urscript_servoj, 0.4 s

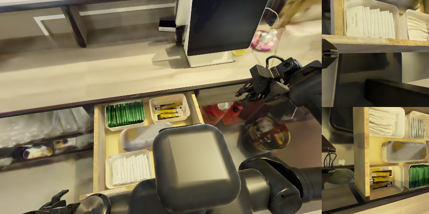R joints 44 -80 -59 -124 -31 31 85, 346 -339 119, 10 52 -85, 99 -5 9, 24. L joints 114 23 77 -138 18 -37 -65, 53 357 1, 11 -55 -83, -99 3 -15, 0. Camera 5 69 745, 49 -9 -87, -17 -98 0
servoj([0.7621, -1.4026, -1.0231, -2.1599, -0.5472, 0.5406, 1.4810]) # right
rq_move(198) # right
servoj([1.9830, 0.4087, 1.3503, -2.4043, 0.3088, -0.6428, -1.1332]) # left
rq_move(255) # left

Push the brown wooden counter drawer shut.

rq_move(196) # right
servoj([1.9956, 0.3726, 1.3510, -2.4138, 0.2896, -0.6682, -1.1553]) # left
